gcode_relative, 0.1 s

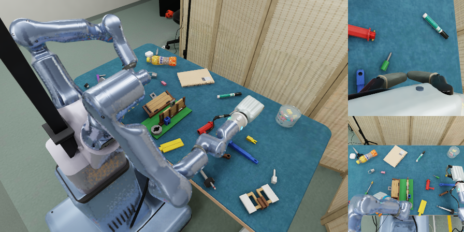R 507 -319 164, 41 40 -82, 90 -6 42, 0, tips -6 84 129, -3 111 135, -12 86 85, -30 85 81, -49 91 78. L 275 165 69, -38 -2 -93, 58 78 -25, 21, tips -8 72 134, -6 118 140, 5 86 86, 23 87 81, 41 93 79. Camera -130 -521 780, 49 47 -73, 68 -73 0

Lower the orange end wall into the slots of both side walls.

T2 G91 G1 X0.3 Y-4.8 Z4.1 A-1.2 B3.9 C-2.3 S0.0
